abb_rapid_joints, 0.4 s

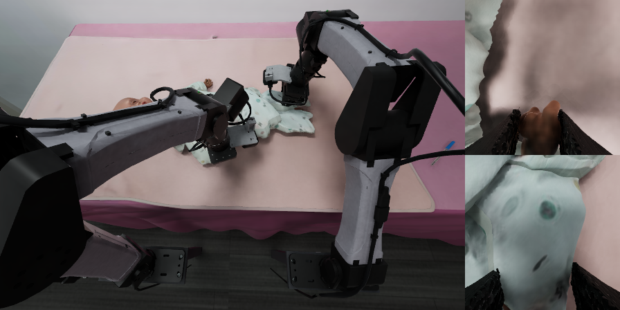R joints 6 139 125 -70 -10 -81, 491 -147 49, 9 19 -98, 100 -6 8, 55. L joints -33 101 65 -43 -2 40, 298 44 43, 18 -8 -98, -94 -31 -15, 34. Camera 57 2 552, 41 3 -91, 3 -100 -2
T_ROB_R: MoveAbsJ [6.1,138.8,124.7,-69.6,-10.1,-81.1], vmax, fine, tool0;
T_ROB_R: g_MoveTo 55.4;
T_ROB_L: MoveAbsJ [-32.6,100.8,65.4,-43.0,-1.6,39.5], vmax, fine, tool0;
T_ROB_L: g_MoveTo 33.8;

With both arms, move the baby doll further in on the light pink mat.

T_ROB_R: MoveAbsJ [6.1,136.8,119.3,-65.8,-10.7,-80.6], vmax, fine, tool0;
T_ROB_R: g_MoveTo 19.9;
T_ROB_L: MoveAbsJ [-33.5,99.7,61.4,-40.0,-2.8,41.1], vmax, fine, tool0;
T_ROB_L: g_MoveTo 0.0;
